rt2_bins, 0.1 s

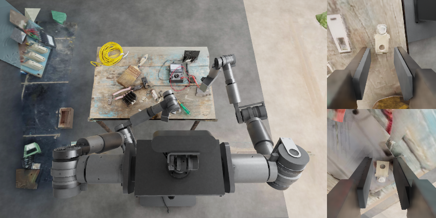R 553 -253 24, -1 0 -100, 77 -64 0, 19. L 366 18 18, -1 0 -100, -97 23 1, 22. Camera -43 55 1203, 35 -1 -94, 0 -100 1

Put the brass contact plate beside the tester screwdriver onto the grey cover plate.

0 127 129 133 128 128 128 196 129 132 140 128 127 138 187
